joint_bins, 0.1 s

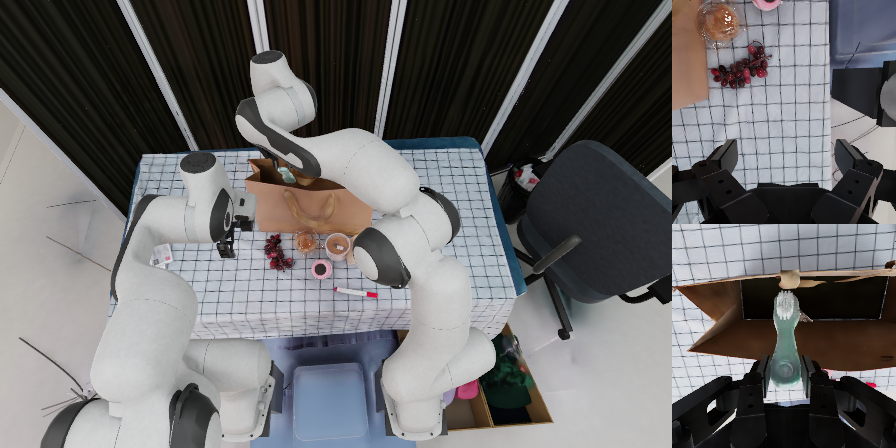R joints 19 26 18 -76 -4 96 -6, 550 127 355, -10 0 -99, -5 -100 0, 28. L joints 1 -40 -1 -154 0 113 46, 325 251 307, -3 1 -100, -100 1 3, 85. Camera -128 -19 1227, 48 -1 -88, 0 -100 0

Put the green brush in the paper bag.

128 130 127 123 128 134 128 1 128 128 128 128 128 128 128 255
